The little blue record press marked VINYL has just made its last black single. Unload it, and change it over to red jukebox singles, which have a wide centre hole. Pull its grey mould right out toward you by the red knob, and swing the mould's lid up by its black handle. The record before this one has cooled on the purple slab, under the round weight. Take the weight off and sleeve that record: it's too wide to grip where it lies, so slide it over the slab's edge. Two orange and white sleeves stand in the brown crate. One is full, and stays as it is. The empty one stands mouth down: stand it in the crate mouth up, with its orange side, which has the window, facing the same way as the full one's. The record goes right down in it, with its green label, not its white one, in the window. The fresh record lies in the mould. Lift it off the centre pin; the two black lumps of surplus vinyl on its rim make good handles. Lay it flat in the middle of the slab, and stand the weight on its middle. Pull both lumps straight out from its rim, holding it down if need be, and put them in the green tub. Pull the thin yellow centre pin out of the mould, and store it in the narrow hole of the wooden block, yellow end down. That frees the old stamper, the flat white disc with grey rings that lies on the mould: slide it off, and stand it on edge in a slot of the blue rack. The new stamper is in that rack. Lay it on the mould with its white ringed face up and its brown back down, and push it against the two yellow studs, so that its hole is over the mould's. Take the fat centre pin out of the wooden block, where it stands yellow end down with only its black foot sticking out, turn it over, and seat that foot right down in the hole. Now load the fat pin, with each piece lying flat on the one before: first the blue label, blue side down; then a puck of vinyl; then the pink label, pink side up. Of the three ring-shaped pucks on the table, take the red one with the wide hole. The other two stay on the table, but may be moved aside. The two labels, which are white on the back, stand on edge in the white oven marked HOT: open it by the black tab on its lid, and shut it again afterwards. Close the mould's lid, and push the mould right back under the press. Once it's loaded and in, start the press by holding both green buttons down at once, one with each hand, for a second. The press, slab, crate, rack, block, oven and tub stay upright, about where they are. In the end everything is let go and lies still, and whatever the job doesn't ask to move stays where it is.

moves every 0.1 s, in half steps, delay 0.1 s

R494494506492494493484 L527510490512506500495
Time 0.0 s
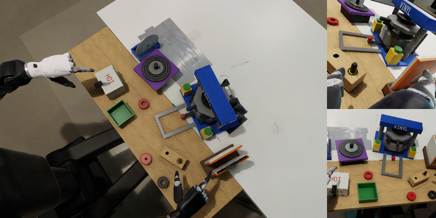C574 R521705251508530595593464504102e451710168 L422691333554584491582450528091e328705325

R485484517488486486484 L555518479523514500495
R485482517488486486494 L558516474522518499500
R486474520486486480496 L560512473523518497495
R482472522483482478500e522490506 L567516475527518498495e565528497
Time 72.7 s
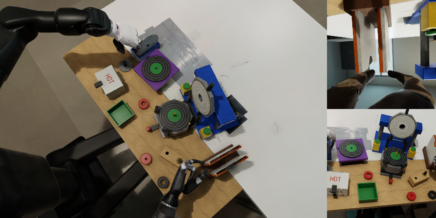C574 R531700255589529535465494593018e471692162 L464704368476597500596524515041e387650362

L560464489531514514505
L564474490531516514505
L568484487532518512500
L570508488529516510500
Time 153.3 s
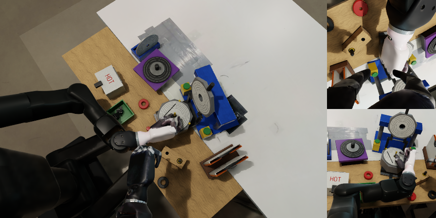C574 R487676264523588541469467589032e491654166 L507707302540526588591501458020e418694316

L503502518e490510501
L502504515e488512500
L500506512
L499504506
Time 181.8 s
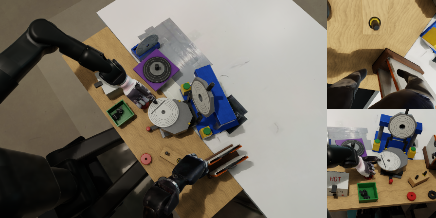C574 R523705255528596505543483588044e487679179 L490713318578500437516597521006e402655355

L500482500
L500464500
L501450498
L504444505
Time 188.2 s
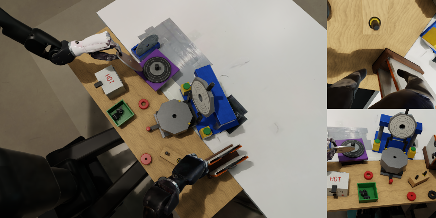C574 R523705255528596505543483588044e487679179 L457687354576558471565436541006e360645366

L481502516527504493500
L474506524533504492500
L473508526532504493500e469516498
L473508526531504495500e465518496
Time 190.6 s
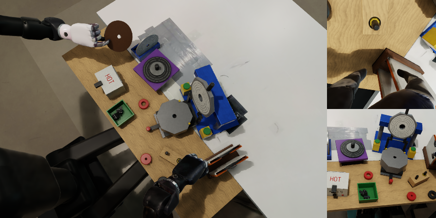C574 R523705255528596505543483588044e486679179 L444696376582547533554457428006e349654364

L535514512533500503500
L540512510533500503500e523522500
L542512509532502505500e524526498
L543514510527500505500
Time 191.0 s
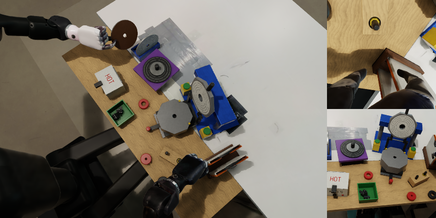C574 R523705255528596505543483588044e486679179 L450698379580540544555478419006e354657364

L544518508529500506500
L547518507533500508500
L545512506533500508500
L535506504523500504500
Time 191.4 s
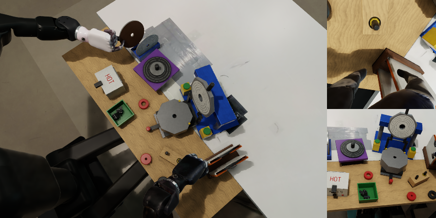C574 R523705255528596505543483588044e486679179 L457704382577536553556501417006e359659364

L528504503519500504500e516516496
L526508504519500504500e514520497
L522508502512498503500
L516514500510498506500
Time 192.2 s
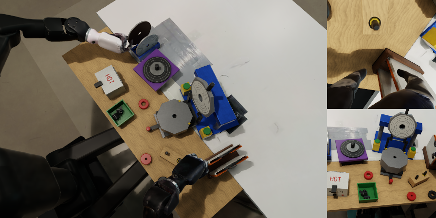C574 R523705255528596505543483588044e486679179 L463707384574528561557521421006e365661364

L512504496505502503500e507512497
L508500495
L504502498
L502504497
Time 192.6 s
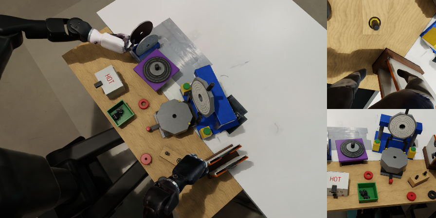C574 R523705255528596505543483588044e486679179 L464707385574527562557525422006e366662364

L503502495
L503502495
hold
hold
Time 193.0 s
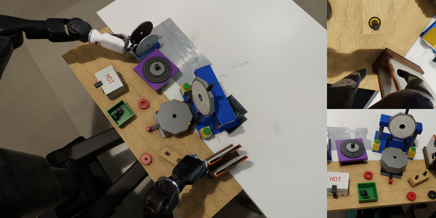C574 R523705255528596505543483588044e486679179 L465707385574527562556525421006e366662364

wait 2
L497504501498500499500
L494510499496500495500
L492514498493502496500
L495510497
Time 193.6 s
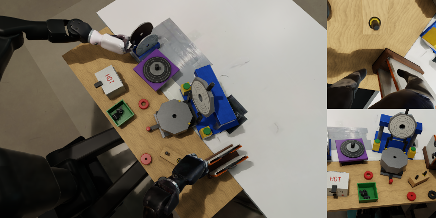C574 R523705255528596505543483588044e486679179 L464709384575528560556523420006e366663363

L499502502
hold
L502496501
L503496499
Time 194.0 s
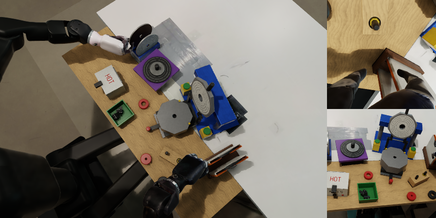C574 R523705255528596505543483588044e486679179 L463710384575528560556523420006e365664363

L503496499
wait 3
L500498500
L503496499
L502498501
L498502503
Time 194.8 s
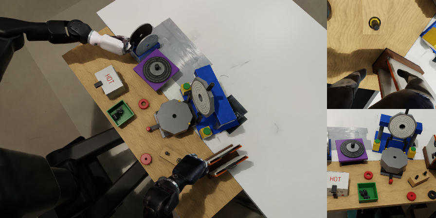C574 R523705255528596505543483588044e486679179 L464710384575528560556522420006e366664363

L501506498
L504506493e498516496
L502506497e496518495
L493508503
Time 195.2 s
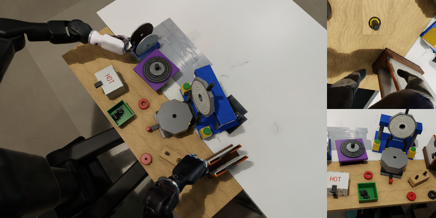C574 R523705255528596505543483588044e486679179 L465709384575527560556521420006e366665363

L496512500
L500510496
L498508499
L494508506
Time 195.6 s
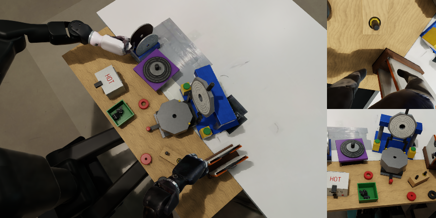C574 R523705255528596505543483588044e486679179 L464710384575527560556521420006e365667362

L496508502
L503508495
L503508495
L497508501e496516495
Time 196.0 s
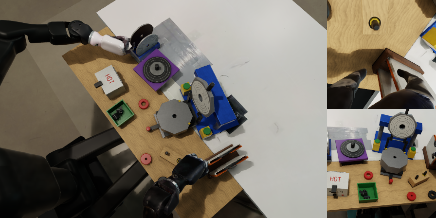C574 R523705255528596505543483588044e486679179 L464711384575528560556521420006e365667362

L496514502e495520492
L495520501498498499500
L496526500
L497518498
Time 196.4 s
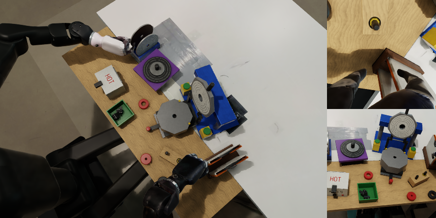C574 R523705255528596505543483588044e486679179 L464713384575527560557520420006e365670361

L498514499498500499500
L499514502
L499518502498500499500
L498514499
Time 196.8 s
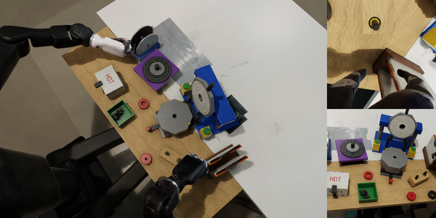C574 R523705255528596505543483588044e486679179 L464715384575527560557519420006e366672361

L498508499
hold
hold
hold
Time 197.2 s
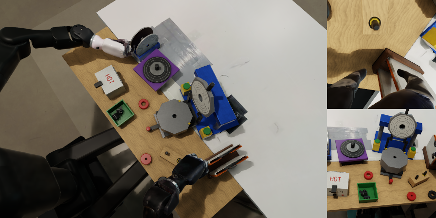C574 R523705255528596505543483588044e486679179 L464716384575527560557519420006e366673360

L498502499500502500522
L498502499500500500522
L500502500500500500512
hold
hold
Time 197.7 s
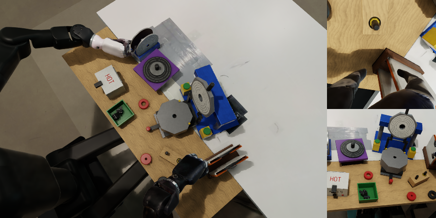C574 R523705255528596505543483588044e486679179 L464716384576527560557519420017e365673360

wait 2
L480494486
L464486471
L473464460498494499500
L490444462498488499500
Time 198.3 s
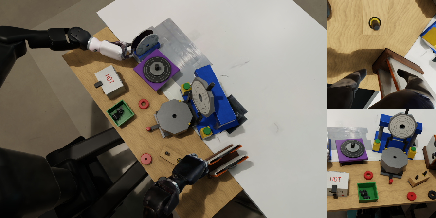C574 R523705255528596505543483588044e486679179 L461713379575527561559517421017e362671361

L516432458496484495500
L530428465495480492500
L532464475495476490505
L525498482495474490505e515542486
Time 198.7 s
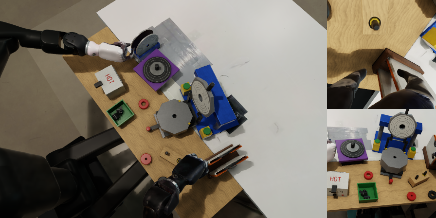C574 R523705255528596505543483588044e486679179 L465701374566525571571512431018e359669362

L510530487494484494500e510548483
L500542484495494497500
L494534494
L494526499498496499500
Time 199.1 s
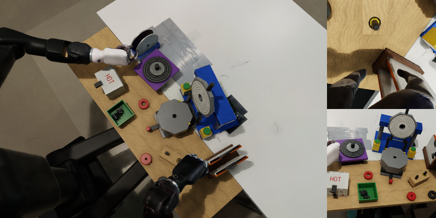C574 R523705255528596505543483588044e486679179 L466707372561525576577508436019e360674360

L495520501
L496518502500496500500
L497518501
L498516499500496500500
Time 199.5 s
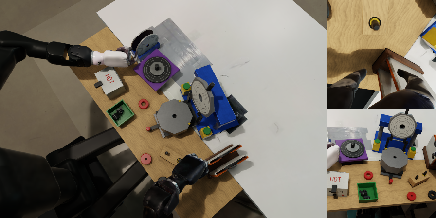C574 R523705255528596505543483588044e486679179 L466710373559525577578507438019e360677359

L497514501
L497510501
L497504501
hold
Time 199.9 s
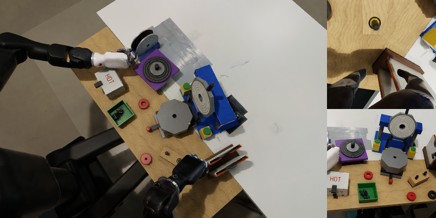C574 R523705255528596505543483588044e486679179 L465712373558525578579507439019e361678358

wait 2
L509504508
L518508513
L525510517502498501500
L528504515
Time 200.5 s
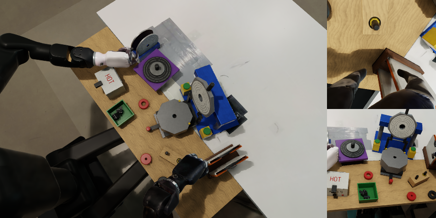C574 R523705255528596505543483588045e486679179 L467714375556525579580508440019e362679358

L522502511
L515502507
L508502502
L505500499
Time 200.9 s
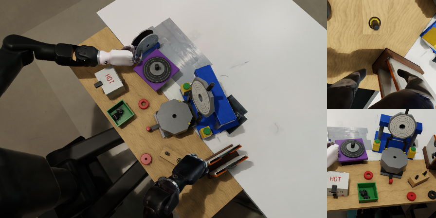C574 R523705255528596505543483588045e486679179 L470714377556524579580508441019e365680357

L504498498500500500478
L501498498500500500478
hold
hold
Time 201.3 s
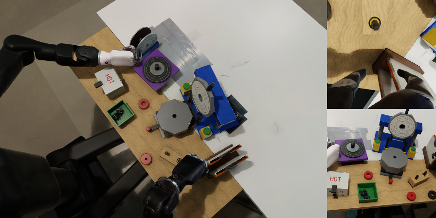C574 R523705255528596505543483588045e486679179 L470714377557525578579508440006e366680357

hold
hold
L499484502
L500468500
L501456498
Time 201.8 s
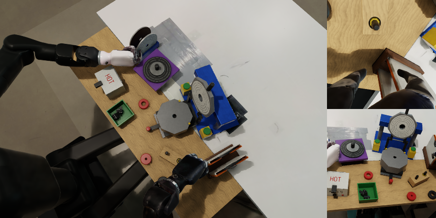C574 R523705255528596505543483588045e486679179 L470713376556525579580509440006e366679358

L503446502
L503446502
L501448503e493482508
L501464503
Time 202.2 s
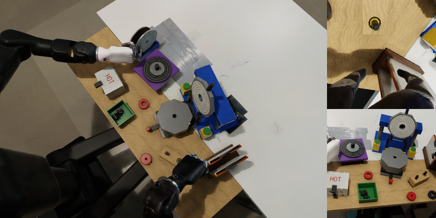C574 R523705255528596505543483588045e486679179 L471705376557525578579509440006e365675359

L501482503
hold
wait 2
R498488503505496508500 L504472486491504499500
R494476506507492516500 L509444473482510499500
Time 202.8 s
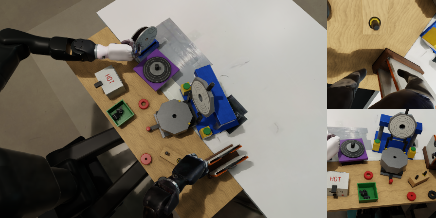C574 R521705256525597506543483589045e487678178 L470703375557528577579507439006e364673360

R499468506508492514500 L513426470483512494500
R503458507510490515500 L515426463478514494500
R498456508511488521500 L514438450471516494500
R504464500506494513500e515458486 L510454464481512496500
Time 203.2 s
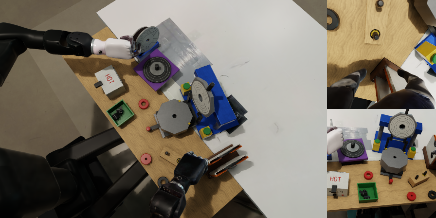C574 R519700258509599514537484591045e488674177 L473691368564540566574494433006e364669362

R503466499510494515500e513458482 L509464461481514496500
R492464498512490523500 L509470450472518497500
R491462495515490525500 L510468436466520494500
R491464495515492525500 L511470434466518494500
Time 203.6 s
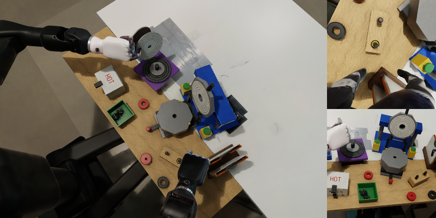C574 R516695258494598520534483592045e490669175 L474686360569548554568482429006e365667362

R490472494514494527496 L511480432466520494500
R487476495516496528500 L513486428466520494500
R484478495518498529500e498490480 L513490428465520496500
R484484492516498528500e496492479 L511492427465520496500e519508495
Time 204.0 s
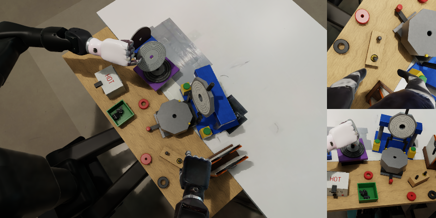C574 R511688259471590533533477592045e490668173 L476681346577556530557461428006e367669362

R487488487514500527500 L511492427465520496500e519510495
R485490491516500528500 L512494430465520496500
R485492493516502531500 L514492427464520495500
R485494493516502531500 L513494428465518496500
